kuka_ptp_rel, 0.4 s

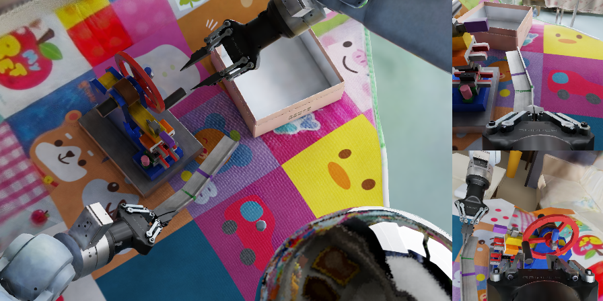R joints 5 40 -44 78 39 11 -59, 533 -61 194, 4 87 -49, 94 13 31, 35. L joints 7 -25 58 -112 -47 15 19, 368 48 52, 20 -73 -65, -96 -27 1, 3. Camera 33 93 1113, 35 -15 -92, -40 -92 0

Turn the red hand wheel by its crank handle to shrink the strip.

R: PTP_REL {A1 0.39, A2 -1.24, A3 0.36, A4 -0.13, A5 0.71, A6 0.45, A7 -1.42}
L: PTP_REL {A1 4.19, A2 -1.29, A3 -1.18, A4 2.13, A5 2.13, A6 -2.34, A7 -1.09}
L: GRIP(0.0)
